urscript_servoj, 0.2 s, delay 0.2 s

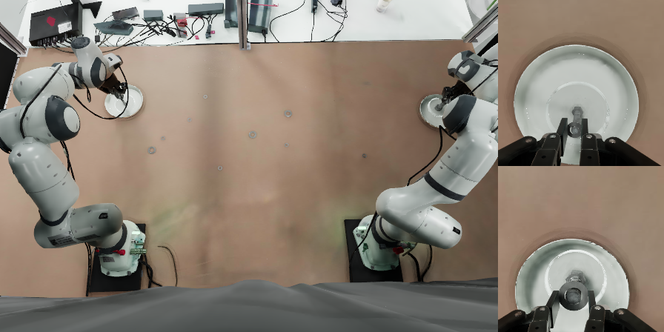R joints -31 42 -5 -87 5 129 -38, 581 -933 86, 0 0 -100, 1 -100 0, 36. L joints 12 33 -7 -104 6 137 2, 647 597 78, 0 0 -100, 0 -100 0, 18. Camera -143 -3 1309, 33 0 -95, -2 -100 -1
servoj([-0.5429, 0.7276, -0.0793, -1.5235, 0.0809, 2.2503, -0.6711]) # right
rq_move(150) # right
servoj([0.2081, 0.5714, -0.1181, -1.8153, 0.1031, 2.3871, 0.0311]) # left
rq_move(202) # left

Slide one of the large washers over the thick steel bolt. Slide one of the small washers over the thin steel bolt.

servoj([-0.5417, 0.7265, -0.0802, -1.5373, 0.0802, 2.2617, -0.6694]) # right
rq_move(255) # right
servoj([0.2037, 0.5766, -0.1154, -1.8109, 0.1032, 2.3941, 0.0282]) # left
rq_move(254) # left
